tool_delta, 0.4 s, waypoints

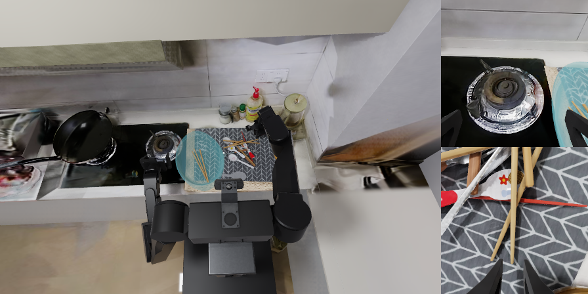R 196 1231 758, -26 96 -8, -31 0 95, 19. L -340 1099 562, -4 37 93, 100 -3 5, 99. Camera 1298, -1 88 48, 100 2 0

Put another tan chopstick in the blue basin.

R490502537487500496501 L500500500500500500499
